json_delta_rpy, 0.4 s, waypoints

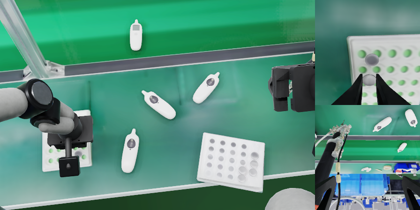R 278 -245 362, 56 2 -83, -2 100 0, 89. L 332 191 37, -1 1 -100, 0 100 1, 18. Camera 11 20 860, 45 -4 -89, -10 -100 0

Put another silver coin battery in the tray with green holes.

{"left": {"position": {"x": 6.1, "y": 2.3, "z": -5.0}, "rotation": {"roll": -0.6, "pitch": -0.4, "yaw": -0.3}, "grip": 0.16}}
